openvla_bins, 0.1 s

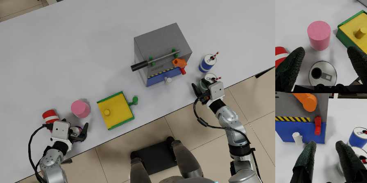R 238 -32 786, -42 -73 55, 90 -41 14, 34. L -232 121 749, 13 -56 82, 98 18 -4, 74. Camera 869, 0 -29 -96

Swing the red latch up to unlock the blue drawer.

125 128 130 128 128 130 118 130 124 130 127 129 125 255
